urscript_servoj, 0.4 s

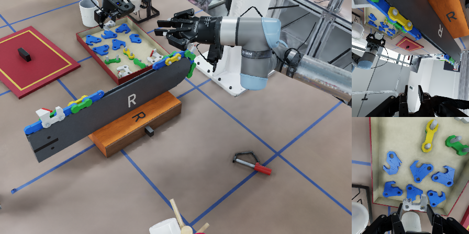R joints 25 -101 124 -87 100 -29, 288 -480 68, 3 -31 -95, 99 10 0, 64. L joints -19 -115 -107 -167 -72 149, 401 -1 350, 55 -82 -18, 78 58 -25, 30. Camera 936 621 904, -47 -46 -75, -75 66 7
servoj([0.4435, -1.7646, 2.1559, -1.5256, 1.7415, -0.4988]) # right
rq_move(69) # right
servoj([-0.3312, -2.0063, -1.8694, -2.9089, -1.2554, 2.5980]) # left
rq_move(169) # left

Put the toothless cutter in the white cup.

servoj([0.4465, -1.7581, 2.1551, -1.5058, 1.7382, -0.4559]) # right
rq_move(186) # right
rq_move(168) # left
